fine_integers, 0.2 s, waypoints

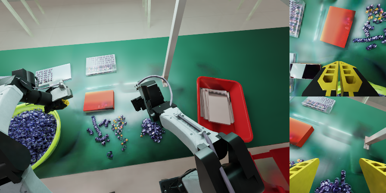R 412 -143 121, 73 8 -68, 25 -96 15, 92. L 453 242 123, 19 -42 -89, -97 -21 -11, 0. Camera 68 -68 705, 50 -11 -86, -21 -98 0
41231,-14325,12071,28137,4546,12365,9176,45329,24152,12299,22090,-18251,6269,0

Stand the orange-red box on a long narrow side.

46411,-9308,9071,28400,3048,13316,9228,47561,22645,9799,20021,-19905,6359,76
